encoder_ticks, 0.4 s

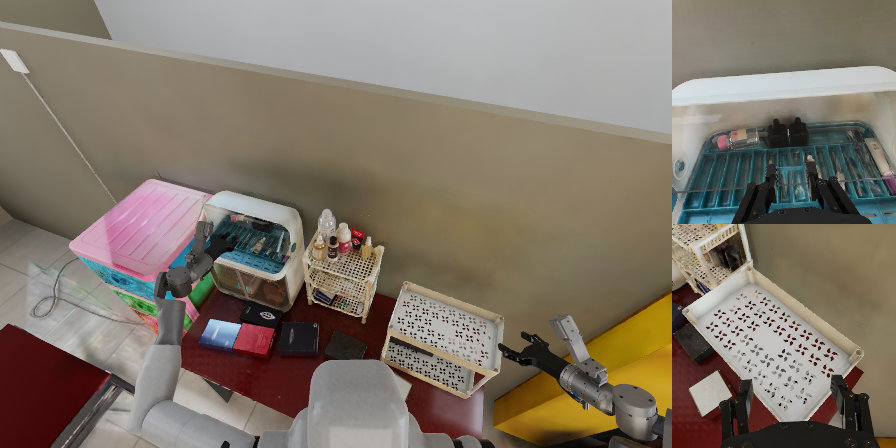R joints -67 46 105 -121 49 58 71, 263 -428 481, 74 33 -58, 41 -91 0, 72. L joints -43 62 21 -78 -59 32 -22, 641 420 442, 92 -31 -24, -31 -95 0, 28. Camera -63 48 1273, 68 0 -73, 2 -100 1
1286,2568,3244,667,2604,2707,2852,72,1559,2757,2289,1161,1377,2413,1794,28

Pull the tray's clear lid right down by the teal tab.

1286,2568,3244,667,2604,2707,2852,72,1833,2762,2200,1138,1316,2055,1800,18
